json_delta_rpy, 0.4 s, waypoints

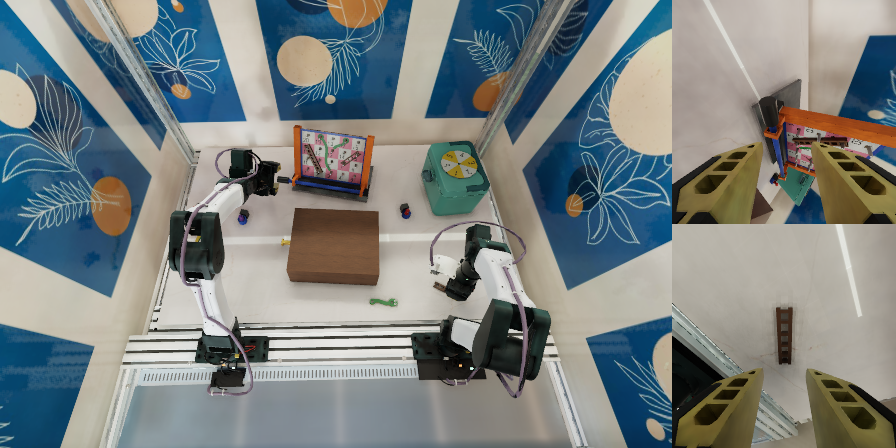R 157 -347 55, -1 -1 -100, 86 -51 0, 40. L 527 199 127, 66 -41 -63, 62 -18 76, 47. Camera -146 7 973, 50 0 -87, -2 -100 -1

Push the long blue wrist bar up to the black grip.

{"right": {"position": {"x": 0.2, "y": 0.0, "z": 0.1}}, "left": {"position": {"x": 3.4, "y": 3.3, "z": -25.2}, "rotation": {"roll": -1.8, "pitch": 4.8, "yaw": 0.2}, "grip": 0.52}}
